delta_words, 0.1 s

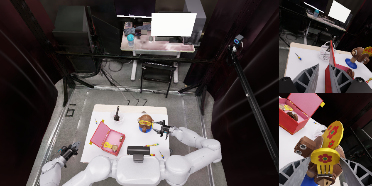R 113 1291 493, -86 31 41, 15 -62 77, 49. L -479 1228 330, 47 32 83, 86 -40 -33, 17. Camera 1518, -1 84 54, 100 1 0

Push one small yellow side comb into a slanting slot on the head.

R left 2 down 2 away 1 tipaway 0 close 43 L open 1
